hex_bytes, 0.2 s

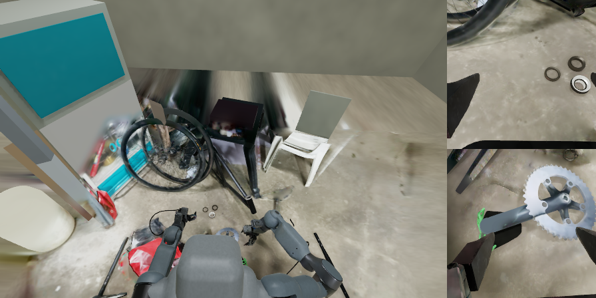R 164 1337 444, -49 87 -9, -14 2 99, 82. L -210 1320 630, 16 59 79, 98 0 -19, 101. Camera 1555, 2 73 68, 100 -3 0

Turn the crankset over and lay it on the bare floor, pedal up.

80E7B983C91A75D5F938B800800800800800800000
